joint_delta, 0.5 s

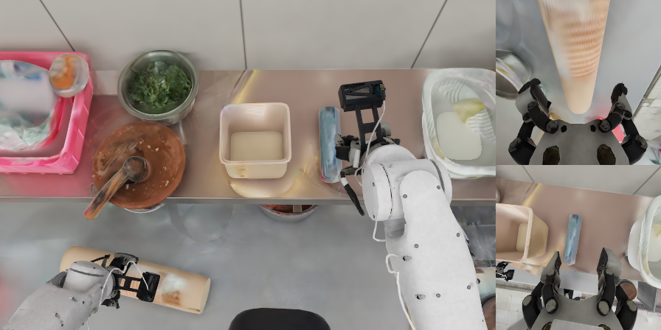R joints -88 87 108 -72 81 8 60, 508 -161 579, 69 8 -72, 14 -99 2, 71. L joints 88 42 -65 -128 59 -30 -4, 294 395 127, 19 -5 -98, -96 21 -20, 119. Camera 144 0 1324, 38 5 -92, 3 -100 -5

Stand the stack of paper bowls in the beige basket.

R609367500445442392449501 L500500500500500500500501
